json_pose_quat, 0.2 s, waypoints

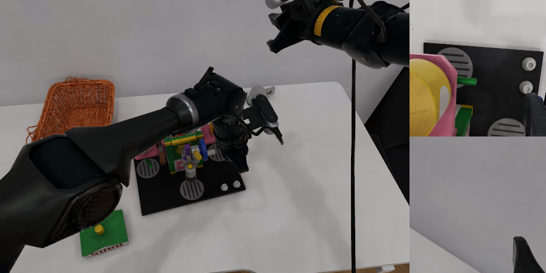R 511 -206 391, 89 25 -37, 40 -81 42, 20. L 370 -113 142, 18 -20 -96, -97 -21 -14, 9. Camera 8 -5 695, 60 -7 -80, -11 -99 0
{"right": {"position": [0.511, -0.206, 0.391], "rotation": [0.056, 0.772, 0.302, 0.556], "gripper": 0.020}, "left": {"position": [0.370, -0.113, 0.142], "rotation": [0.021, 0.767, -0.627, 0.134], "gripper": 0.009}}

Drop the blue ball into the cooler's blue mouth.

{"right": {"position": [0.510, -0.206, 0.390], "rotation": [0.053, 0.772, 0.302, 0.557]}, "left": {"position": [0.415, -0.072, 0.192], "rotation": [0.043, 0.861, -0.472, 0.183], "gripper": 0.006}}
